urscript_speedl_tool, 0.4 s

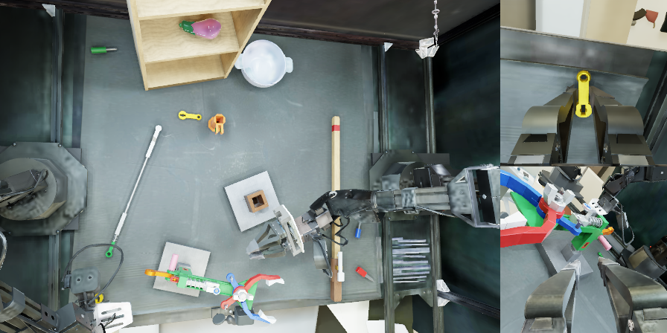R 194 716 -138, -86 10 -50, -45 -63 63, 18. L -133 837 -273, -3 100 -1, -99 -3 -16, 11. Camera 850, 25 96 7, 97 -26 0

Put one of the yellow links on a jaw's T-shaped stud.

speedl(in_tool([0.000, 0.000, 0.000, 0.00, 0.00, 0.00]), a=5) # right
rq_move(184) # right
speedl(in_tool([0.000, -0.001, -0.049, 0.01, 0.00, 0.01]), a=5) # left
rq_move(255) # left
